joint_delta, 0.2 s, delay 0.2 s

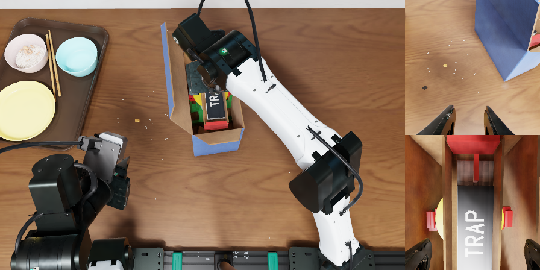R joints 41 125 127 -74 13 32, 401 30 199, 37 1 -93, 10 -100 3, 70. L joints 3 34 54 -62 18 15, 190 212 273, 72 -25 -65, -32 -95 0, 22. Camera 18 52 908, 33 1 -94, 0 -100 -1

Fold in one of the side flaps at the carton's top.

R530338340586499458501 L500500500500500500501
